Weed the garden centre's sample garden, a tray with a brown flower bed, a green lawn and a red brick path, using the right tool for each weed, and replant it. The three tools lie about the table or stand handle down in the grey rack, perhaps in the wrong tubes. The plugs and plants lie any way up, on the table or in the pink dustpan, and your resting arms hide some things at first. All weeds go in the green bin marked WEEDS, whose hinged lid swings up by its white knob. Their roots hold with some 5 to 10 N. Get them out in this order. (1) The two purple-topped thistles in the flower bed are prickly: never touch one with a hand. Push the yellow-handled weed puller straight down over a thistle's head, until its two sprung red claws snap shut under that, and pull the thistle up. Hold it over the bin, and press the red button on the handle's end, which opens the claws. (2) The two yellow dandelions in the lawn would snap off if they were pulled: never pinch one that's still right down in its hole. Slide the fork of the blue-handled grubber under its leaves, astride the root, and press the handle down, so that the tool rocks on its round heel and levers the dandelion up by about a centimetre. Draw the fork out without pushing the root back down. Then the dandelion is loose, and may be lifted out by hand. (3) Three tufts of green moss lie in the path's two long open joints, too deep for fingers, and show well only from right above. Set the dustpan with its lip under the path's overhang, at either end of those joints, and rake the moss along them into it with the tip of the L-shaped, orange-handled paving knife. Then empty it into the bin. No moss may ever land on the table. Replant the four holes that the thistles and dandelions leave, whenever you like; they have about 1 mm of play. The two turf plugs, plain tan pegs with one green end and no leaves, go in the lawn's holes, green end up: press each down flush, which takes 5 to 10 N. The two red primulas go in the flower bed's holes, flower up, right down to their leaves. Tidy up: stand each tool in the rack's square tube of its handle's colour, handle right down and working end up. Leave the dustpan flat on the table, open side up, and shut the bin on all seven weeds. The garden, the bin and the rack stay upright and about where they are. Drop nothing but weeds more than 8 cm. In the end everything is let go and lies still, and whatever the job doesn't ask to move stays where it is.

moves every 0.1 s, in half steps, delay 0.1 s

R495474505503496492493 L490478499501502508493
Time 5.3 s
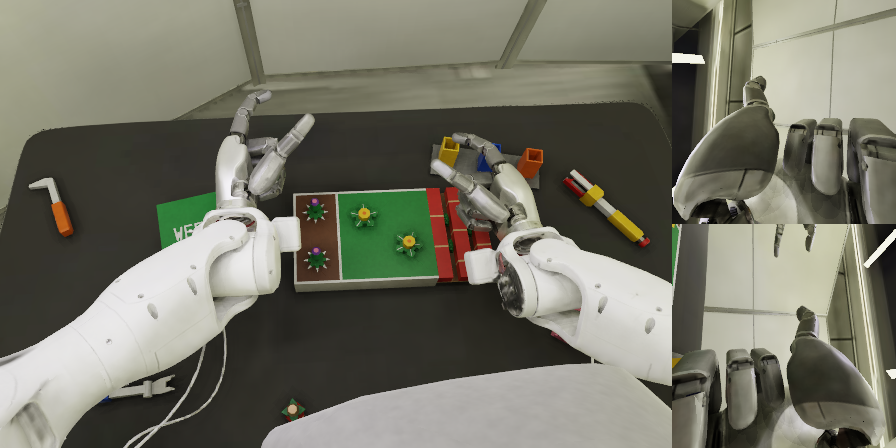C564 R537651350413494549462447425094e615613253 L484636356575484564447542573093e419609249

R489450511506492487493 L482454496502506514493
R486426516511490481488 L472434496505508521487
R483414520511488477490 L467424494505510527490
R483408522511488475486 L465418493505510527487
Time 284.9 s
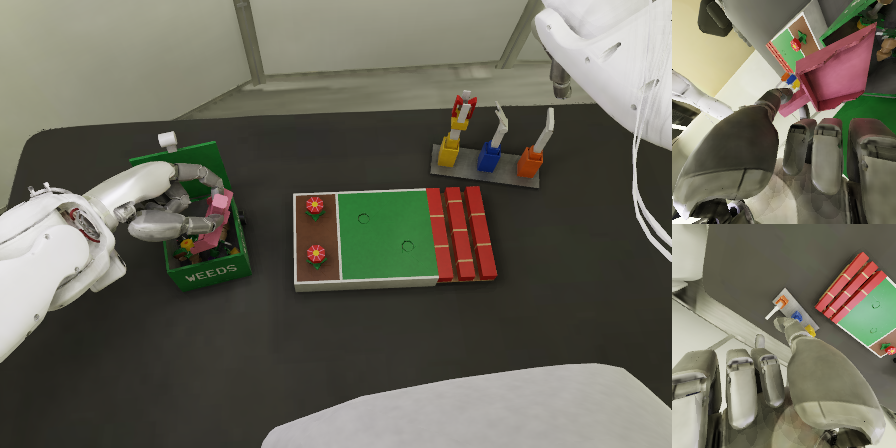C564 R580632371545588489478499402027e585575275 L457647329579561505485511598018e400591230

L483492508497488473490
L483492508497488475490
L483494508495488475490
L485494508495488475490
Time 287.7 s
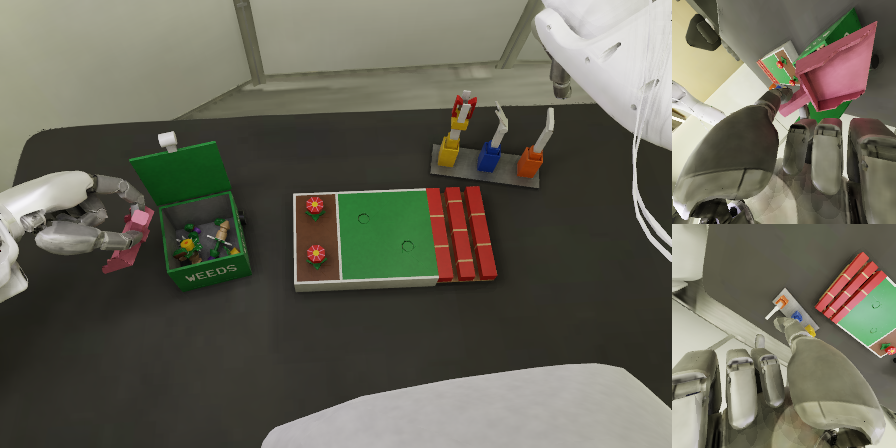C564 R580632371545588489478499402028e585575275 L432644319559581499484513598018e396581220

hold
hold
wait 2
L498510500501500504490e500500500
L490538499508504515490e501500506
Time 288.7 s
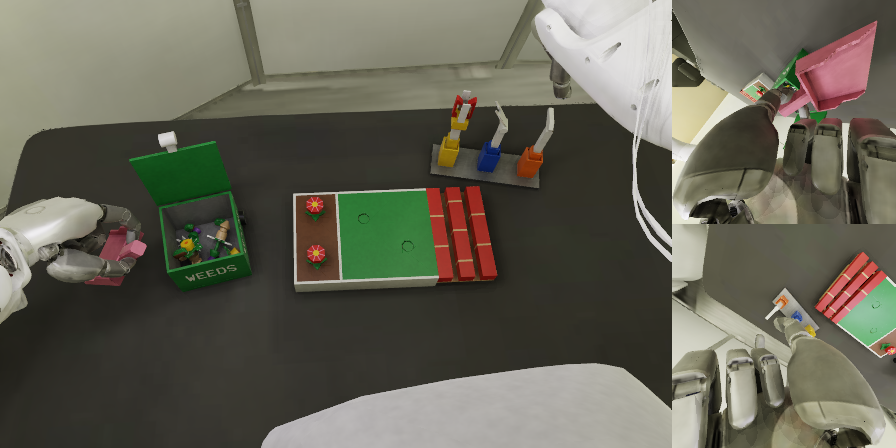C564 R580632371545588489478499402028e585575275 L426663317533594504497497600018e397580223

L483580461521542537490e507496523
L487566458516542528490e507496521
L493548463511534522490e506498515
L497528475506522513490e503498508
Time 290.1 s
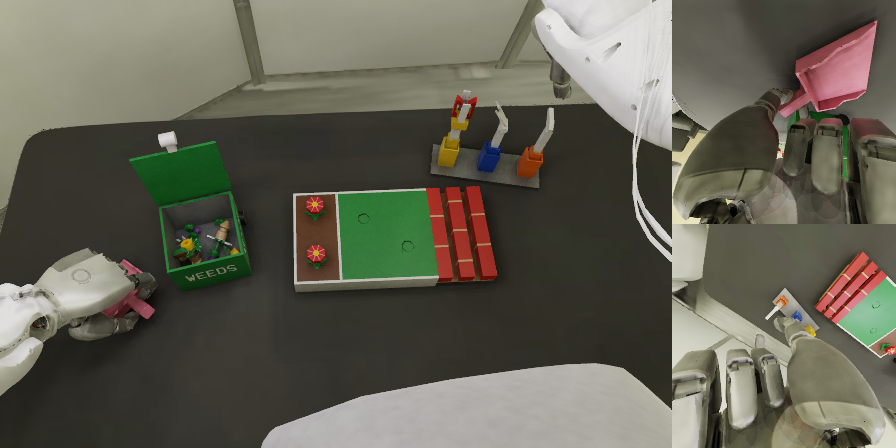C564 R580632371545588489478499402028e585575275 L424683307510599512533486593018e400581231

L500504500500500502514
L498502500500500502509
L498502500500500500506
hold
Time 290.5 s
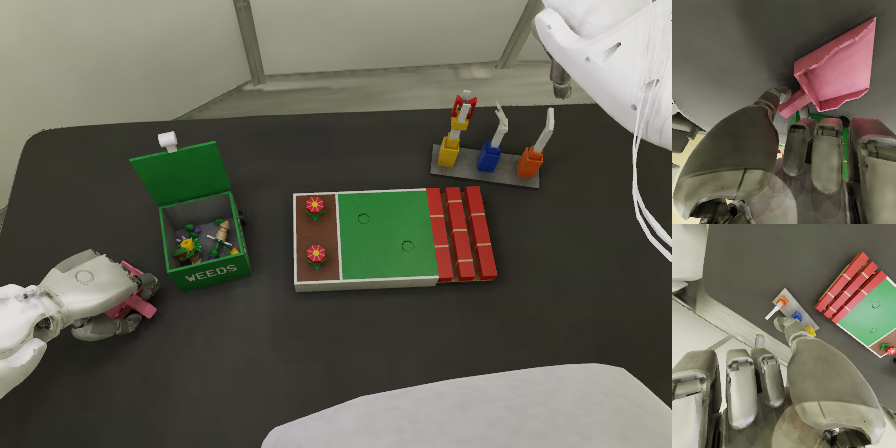C564 R580632371545588489478499402028e585575275 L424683307509599512534486593022e400581231

hold
hold
L498476498500500500515
L497450496500500500515
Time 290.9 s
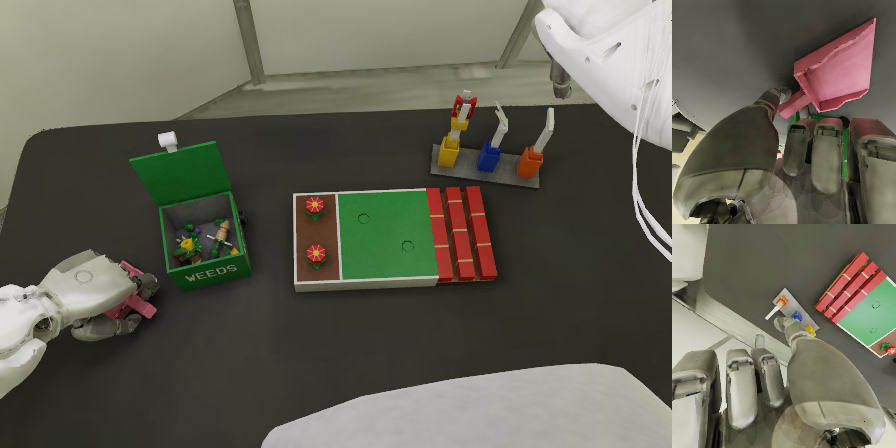C564 R580632371545588489478499402028e585575275 L424680307510599511534486593032e398580227

L496426499500498500507
L496412499
L498426502
L498446502
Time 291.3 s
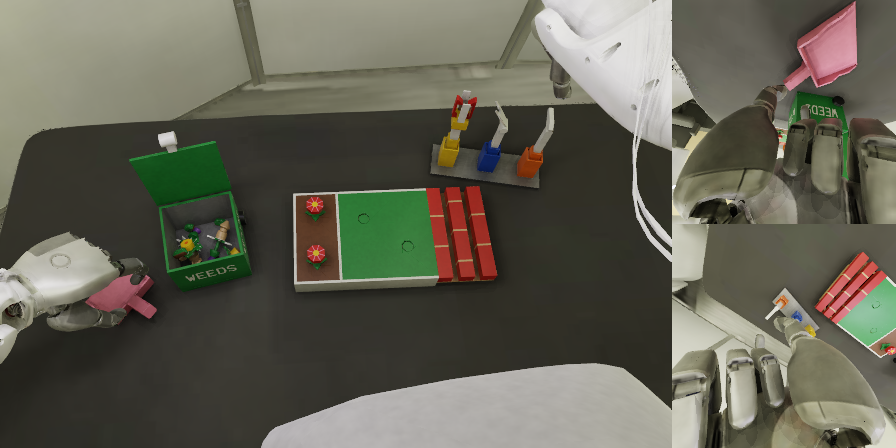C564 R580632371545588489478499402028e585575275 L423665307509599511533486593035e396577219

L498474500
L500494500
hold
hold
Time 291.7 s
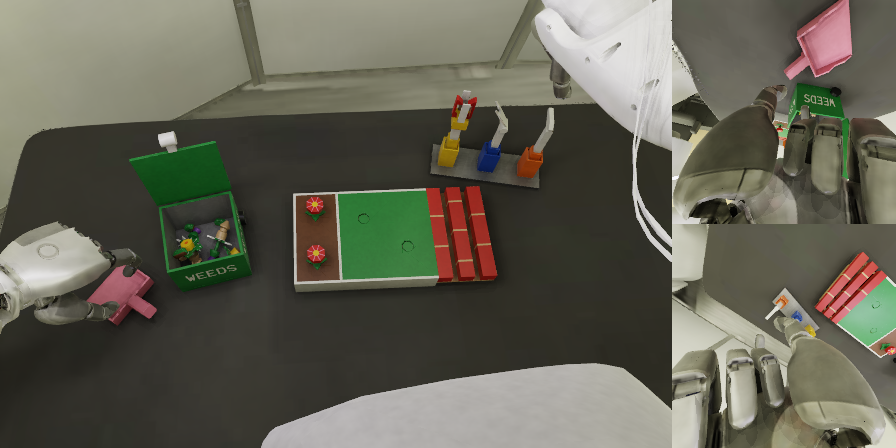C564 R580632371545588489478499402028e585575275 L423662307510599512533486593035e395577217

hold
L507464539511496493500e501496508
L525376620534484474500e507490527
L541308665548476458500e511486540
L534336625539482463500e510488534
L514432548516494484500e504496515
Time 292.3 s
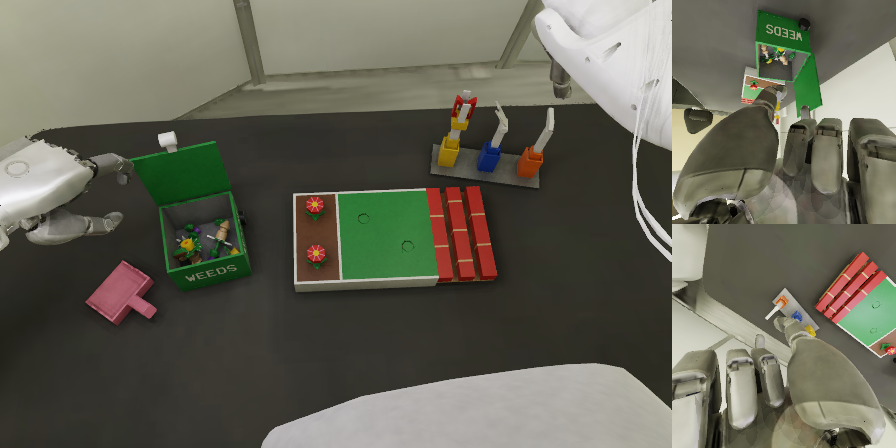C564 R580632371545588489478499402028e585575275 L429630333529587540513455588035e396575221

L503490506
hold
hold
hold
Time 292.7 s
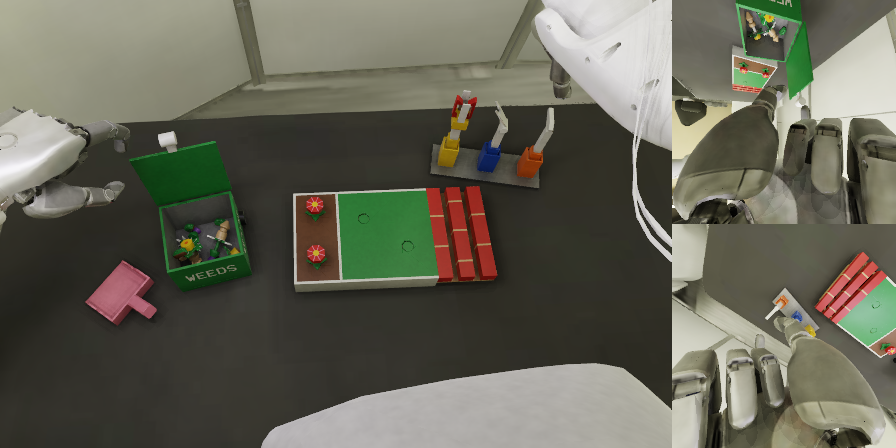C564 R580632371545588489478499402028e585575275 L430629334530586541513454588035e398575224

L512496520504502497500e508498519
L540492552510506487500e521500557
L549492555510506483500e524504562
L527498526505504493500e514502530
L505502505
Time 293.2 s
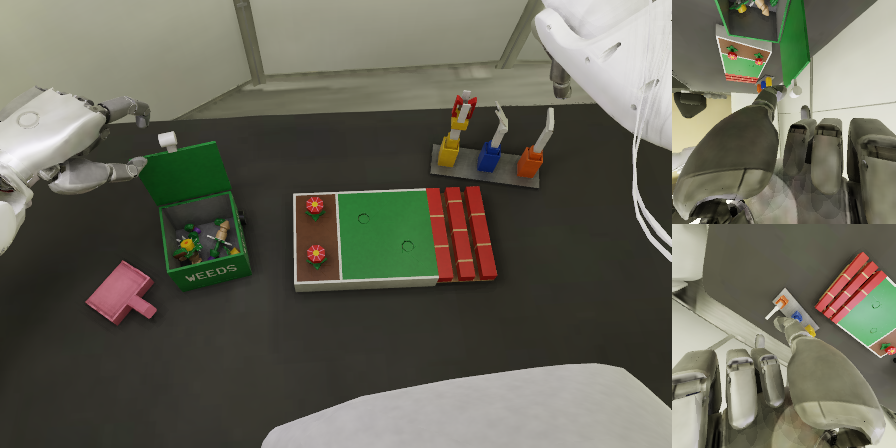C564 R580632371545588489478499402028e585575275 L437628343538581545511447584035e400575231

hold
hold
hold
L505508505
L511518509
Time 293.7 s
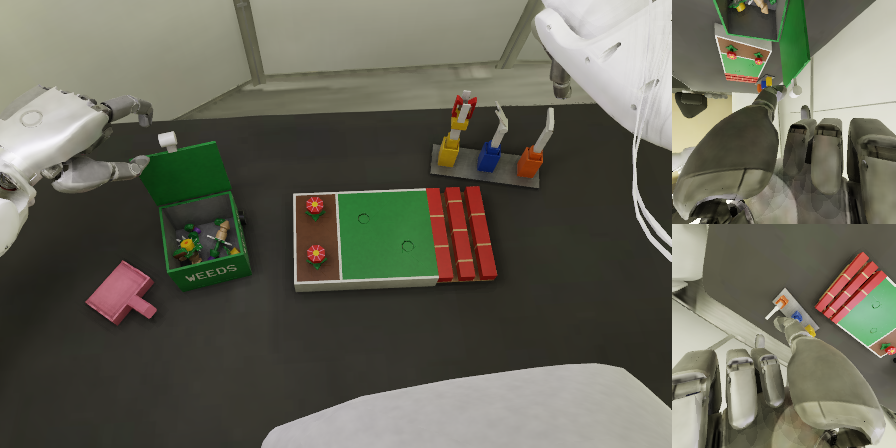C564 R580632371545588489478499402028e585575275 L437628343538581545512447584035e401575233

L511522509
L511522511
L510522513
L507512507
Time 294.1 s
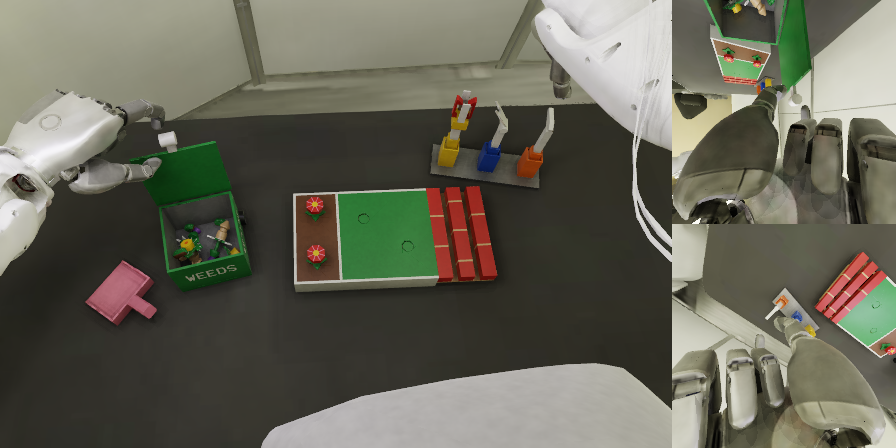C564 R580632371545588489478499402028e585575275 L439633346538581545512447584035e403576236

L507510507
L507516509
L509510495502500500489
L507500481504500501489
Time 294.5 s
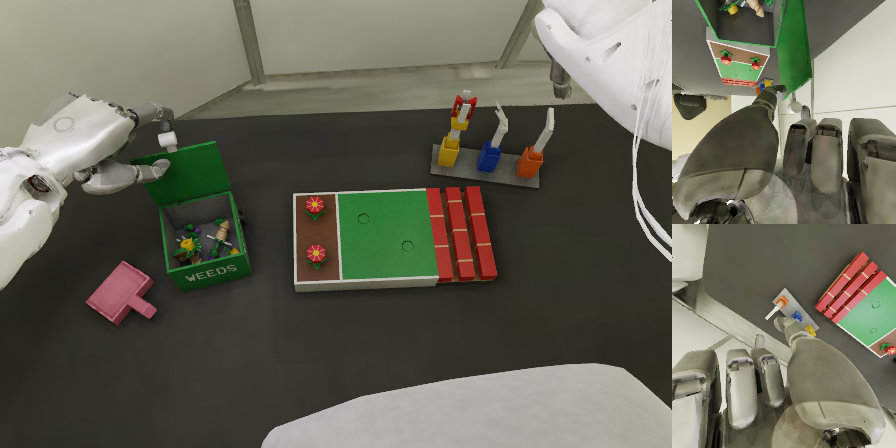C564 R580632371545588489478499402028e585575275 L441636346538580546512447584032e403577237

L505498476
L505498474504500501500
L506498472
L505500476504498501500
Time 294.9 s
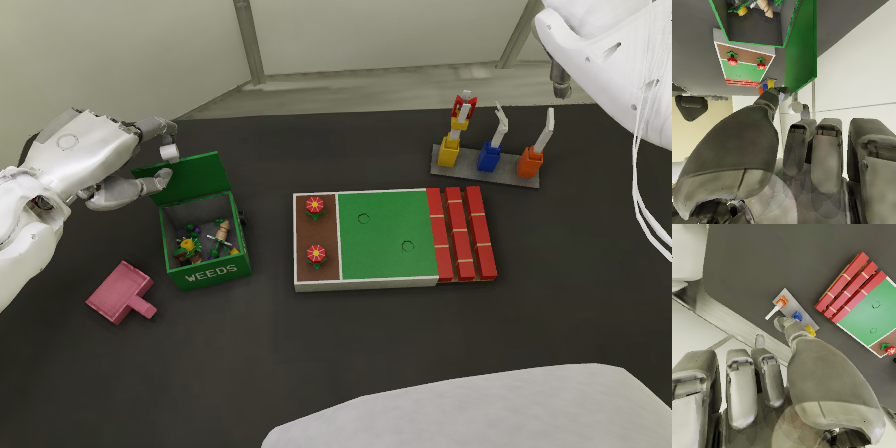C564 R580632371545588489478499402028e585575275 L443636340538579547512445583027e401577233

L507502479
L507502477504500503500
L507502475
L507504475504500501500
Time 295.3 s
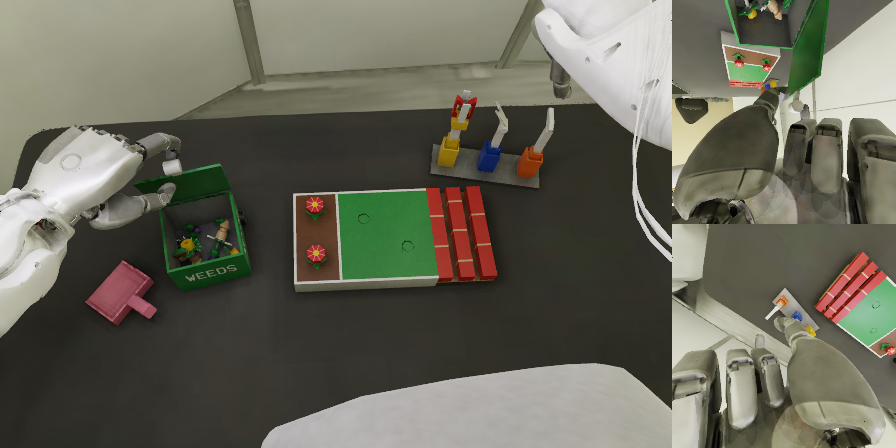C564 R580632371545588489478499402028e585575275 L445636334537579550513443581027e399577228

L504502482
L504506484
L507510479504500501500
L507510477
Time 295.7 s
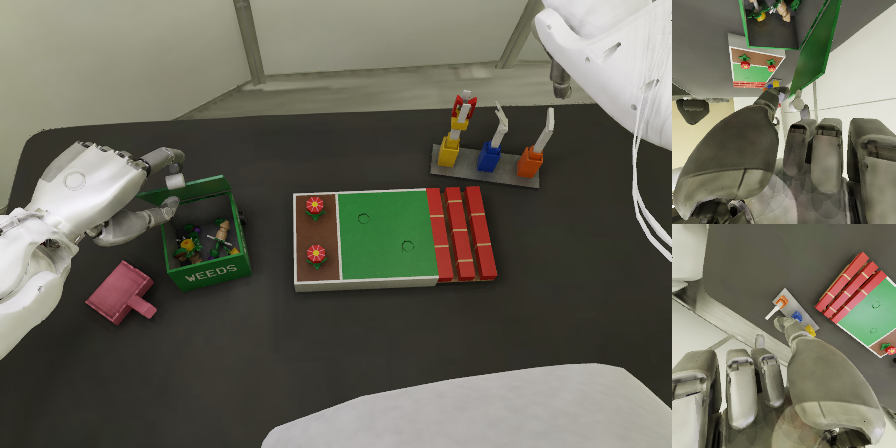C564 R580632371545588489478499402028e585575275 L446637331537577552513441580027e398578225

L507510477504498503500
L506508483
L506510485
L506514483502500500500
